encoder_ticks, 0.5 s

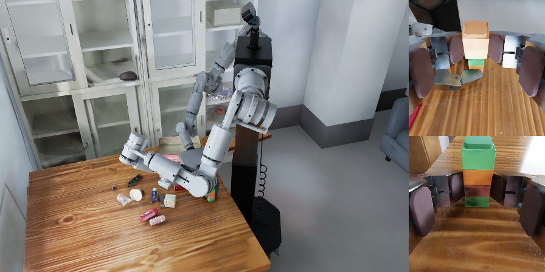R joints -56 107 149 28 -10 47 -138, 161 311 29, -48 79 -38, 86 51 0, 36. L joints -110 -66 108 -95 -87 129 98, 188 327 140, -68 -46 -57, -54 84 -2, 36. Torso joints 362. Base. Camera 18 1722 1367, 10 -82 -56, -99 -13 0
1411,3263,3738,2368,1931,2578,483,36,801,1299,3282,967,1059,3517,3160,36,362,0,0,2048

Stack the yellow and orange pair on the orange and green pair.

1411,3263,3738,2368,1931,2578,483,35,829,1294,3287,956,1084,3499,3174,36,362,0,0,2048
